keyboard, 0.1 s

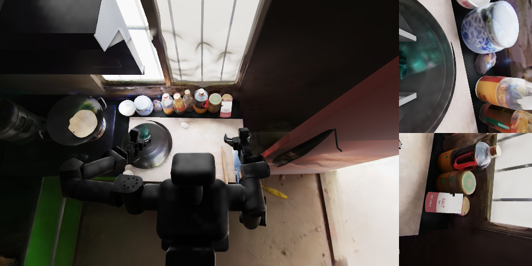R 209 1143 360, -11 58 81, 99 0 14, 107. L -352 1308 385, 19 69 70, 96 1 -27, 65. Camera 1403, 0 95 30, 100 0 0

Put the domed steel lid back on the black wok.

L> x40
